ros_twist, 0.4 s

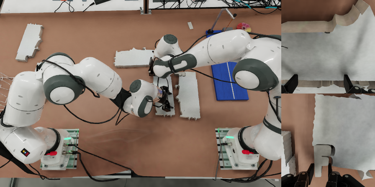R 441 -27 22, -3 24 -97, -99 -10 1, 32. L 235 -152 31, 2 -59 -81, 100 3 0, 88. Camera -64 18 1047, 33 2 -94, -1 -100 -2

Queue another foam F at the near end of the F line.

right_twist: {linear: {x: -0.002, y: -0.001, z: 0.001}, angular: {x: 0.00, y: 0.00, z: 0.00}}
right_gripper: {position: 0.000}
left_twist: {linear: {x: 0.000, y: 0.000, z: 0.000}, angular: {x: 0.00, y: 0.00, z: 0.00}}
left_gripper: {position: 0.088}
